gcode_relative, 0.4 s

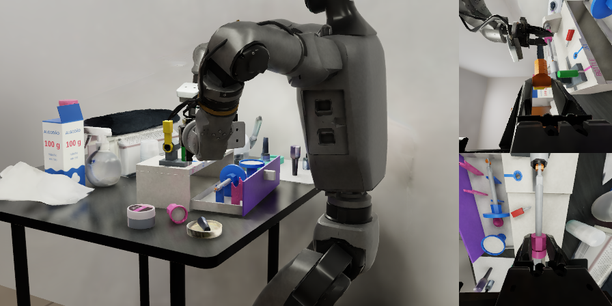R 323 -19 131, 4 14 -99, 99 15 6, 22. L 251 134 167, 71 -70 -2, -1 2 -100, 28. Camera -322 1008 340, 47 -86 -21, -88 -48 1

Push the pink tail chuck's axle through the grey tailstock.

T1 G91 G1 X-0.7 Y11.3 Z-0.5 A0.0 B0.0 C0.0 S0.0
T2 G91 G1 X0.0 Y0.0 Z0.0 A0.0 B0.0 C0.0 S0.0
